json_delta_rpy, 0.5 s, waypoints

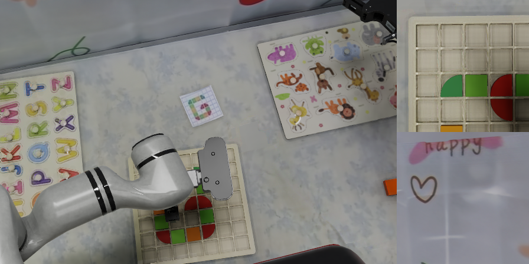R 519 -332 239, 94 24 -24, 24 -97 -2, 64. L 272 75 36, 1 0 -100, -99 12 -1, 31. Camera 127 58 976, 27 -7 -96, -24 -97 0

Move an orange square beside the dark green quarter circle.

{"left": {"position": {"x": 52.4, "y": -9.3, "z": -7.4}, "rotation": {"roll": -0.4, "pitch": -0.5, "yaw": 0.0}, "grip": 0.46}}
